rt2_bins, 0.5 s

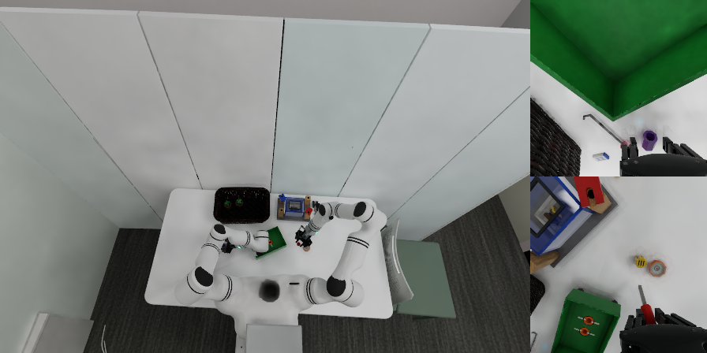R 274 -154 112, -14 25 -96, -67 -74 -9, 17. L 276 227 26, 14 60 -79, -98 22 -1, 38. Camera -141 22 1462, 50 1 -86, 3 -100 1

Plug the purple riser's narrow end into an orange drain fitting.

0 128 128 128 128 128 128 255 128 129 123 127 128 127 255
